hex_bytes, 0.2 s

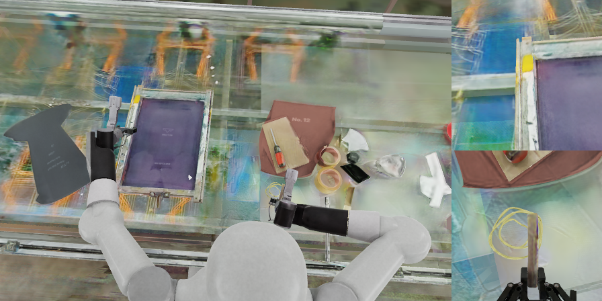R 239 1202 341, 13 90 42, 96 0 -29, 12. L -432 1171 667, -1 76 65, 100 7 -6, 63. Camera 1254, 1 90 43, 100 -1 0

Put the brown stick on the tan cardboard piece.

8337E780B800800800FFF80080080080080080017C
